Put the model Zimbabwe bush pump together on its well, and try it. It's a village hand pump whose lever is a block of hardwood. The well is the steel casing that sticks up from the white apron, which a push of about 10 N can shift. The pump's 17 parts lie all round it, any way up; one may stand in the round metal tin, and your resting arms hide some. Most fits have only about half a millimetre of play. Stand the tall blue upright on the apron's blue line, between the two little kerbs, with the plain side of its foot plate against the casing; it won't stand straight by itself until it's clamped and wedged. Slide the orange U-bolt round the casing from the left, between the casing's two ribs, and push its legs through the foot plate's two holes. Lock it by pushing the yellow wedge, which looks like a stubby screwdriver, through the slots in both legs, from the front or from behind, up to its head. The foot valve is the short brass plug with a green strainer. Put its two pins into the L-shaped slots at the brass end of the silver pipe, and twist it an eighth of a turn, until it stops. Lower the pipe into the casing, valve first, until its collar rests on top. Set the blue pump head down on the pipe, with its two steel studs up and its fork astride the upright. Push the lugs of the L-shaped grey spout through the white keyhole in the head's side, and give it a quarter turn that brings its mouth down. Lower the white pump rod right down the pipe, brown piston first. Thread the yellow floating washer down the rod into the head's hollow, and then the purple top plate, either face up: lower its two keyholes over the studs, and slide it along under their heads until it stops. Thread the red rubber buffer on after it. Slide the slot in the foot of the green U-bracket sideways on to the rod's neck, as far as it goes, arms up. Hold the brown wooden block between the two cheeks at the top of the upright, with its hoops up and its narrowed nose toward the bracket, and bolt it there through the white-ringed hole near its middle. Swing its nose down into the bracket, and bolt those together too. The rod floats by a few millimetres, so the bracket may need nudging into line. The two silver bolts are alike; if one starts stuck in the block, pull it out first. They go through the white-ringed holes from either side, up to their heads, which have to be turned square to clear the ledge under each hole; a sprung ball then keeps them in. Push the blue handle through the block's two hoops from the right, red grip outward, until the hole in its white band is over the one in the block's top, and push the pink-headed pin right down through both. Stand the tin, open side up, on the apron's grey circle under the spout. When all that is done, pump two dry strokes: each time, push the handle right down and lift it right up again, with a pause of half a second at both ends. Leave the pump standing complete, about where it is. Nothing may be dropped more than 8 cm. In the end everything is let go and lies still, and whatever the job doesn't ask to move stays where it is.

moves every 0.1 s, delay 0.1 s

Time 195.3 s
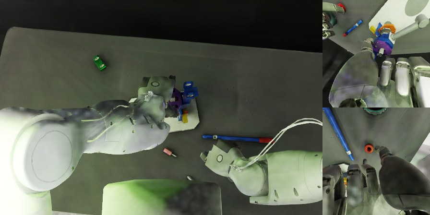C573 R543751282520597516564500423044e594632261 L506727323517598504485498599070e451619269

hold
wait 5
R500505500 L499493500
R500509501 L498486499
R501515501499501501500 L495481500
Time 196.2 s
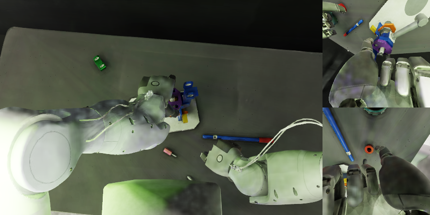C573 R543753282520597516564499423044e595633262 L506725322517598504486498599070e450618269

R502519502e506521501 L492477501
R501514501500500500495e509518498 L485485507501497497496
R502509500500500500495 L479495512502495494500
R501505500 L466504519504493491495
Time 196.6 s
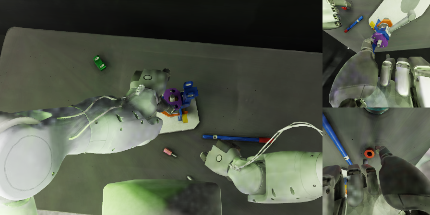C573 R544759283519597515563500423043e596639262 L501718325520598506483498599069e444614267

L456508525505491489500
Re509505494 L452512528504490488495
Re511506493 L451515529505490488500
L450519528505489488494
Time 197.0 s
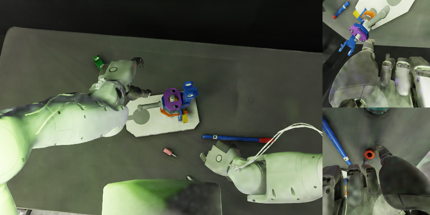C573 R544760283519597515563500423041e598641261 L483722336535592516470496595062e430621268

L451522527504489488500
L452525526504490488500
Re511507492 L453527526505490488500
Re512508491 L455528524504491489500
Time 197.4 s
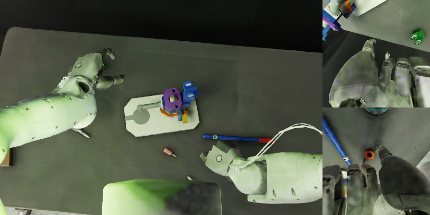C573 R544760283519597515563500423041e598642261 L463731350549583528455497589056e416637269

L458529522504491490500
L466525517503493492500
L474522513502495494500
Re510507492 L483515509501496496500
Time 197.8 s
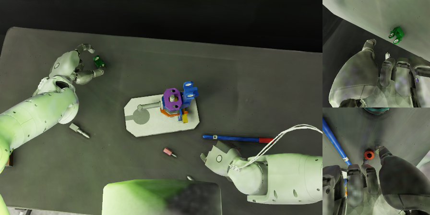C573 R544760283519597515563500423041e601643259 L447742360556574538444499583056e411654268

Re510507492 L491510504500498497500
L496504502
hold
hold
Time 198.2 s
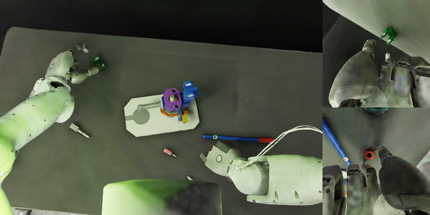C573 R544760282519597515563500423041e602644257 L443746362557571540442501581056e412660267

hold
hold
hold
hold
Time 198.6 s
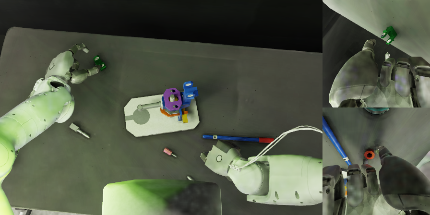C573 R544760283519597515563500423041e603645257 L443746362557571540442501581056e412660267

hold
R500501500
R500502500
R500502501
R500503501
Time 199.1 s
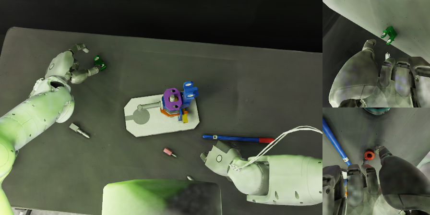C573 R544760283519597515563500423041e603645257 L443746362557571540442501581056e412660267

R500502500e505507495
R500502500e507508494
R501502500
R500500500
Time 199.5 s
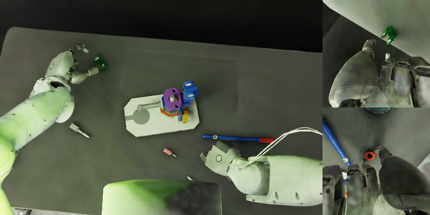C573 R544761283519597516563500423041e604647256 L443746362557571540442501581056e412660267

hold
hold
hold
R500500500500500500460
R500500500500500500460
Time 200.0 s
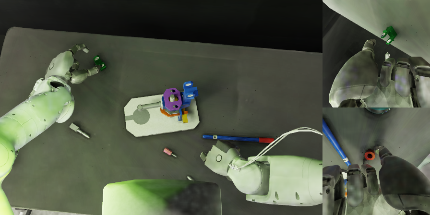C573 R544761283519597516563500423034e604647256 L443746362557571540442501581056e412660267

R500500500500500500476
R500500500500500500476
R500500500500500500476
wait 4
R500493500
R500485500
R493480503
